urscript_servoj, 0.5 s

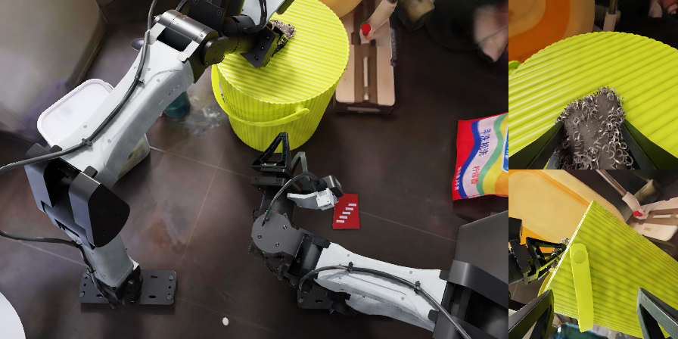R joints 67 61 16 45 80 58, 235 -101 232, 97 -23 0, -12 -51 -85, 73. L joints -30 108 107 -39 12 10, 444 -63 282, 55 -54 -63, -71 -71 -1, 46. Camera -13 -40 835, 33 1 -94, 2 -100 0
servoj([1.1679, 1.0646, 0.2838, 0.7870, 1.3982, 1.0131]) # right
rq_move(66) # right
servoj([-0.5176, 1.8898, 1.8708, -0.6857, 0.2012, 0.1727]) # left
rq_move(135) # left

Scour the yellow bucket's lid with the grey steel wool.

servoj([1.1383, 1.2715, 0.3647, 1.0866, 1.4550, 1.3365]) # right
servoj([-0.5192, 1.8974, 1.8871, -0.7187, 0.2020, 0.1683]) # left
rq_move(153) # left
